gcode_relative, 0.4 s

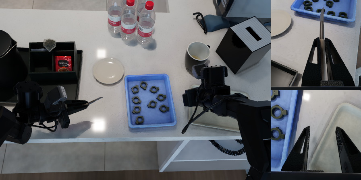R 433 -271 65, 56 13 -82, 23 -97 0, 38. L 379 96 91, 33 -89 -31, -94 -34 0, 9. Camera 11 6 885, 47 -9 -88, -4 -100 8

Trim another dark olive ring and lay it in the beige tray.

T1 G91 G1 X0.8 Y114.9 Z-3.1 A0.4 B0.2 C17.1 S37.7
T2 G91 G1 X0.0 Y0.0 Z0.0 A0.0 B0.0 C0.0 S0.0
